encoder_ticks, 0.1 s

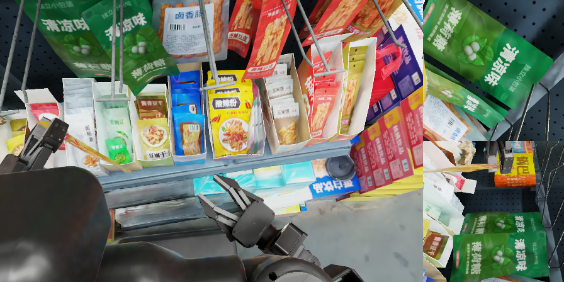R joints 87 -32 -16 -142 -21 -37 24, 157 -170 230, 72 70 0, 70 -72 0, 39. L joints 50 38 -6 -162 51 0 14, 293 111 292, 89 -46 2, -38 -71 60, 54. Camera 63 -156 753, 35 -4 -94, -10 -100 1
3036,1680,1865,431,1814,1622,2320,39,2622,2481,1985,209,2624,2049,2206,54

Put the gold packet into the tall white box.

3036,1680,1865,431,1814,1622,2320,40,2680,2486,2047,192,2554,2032,2230,13
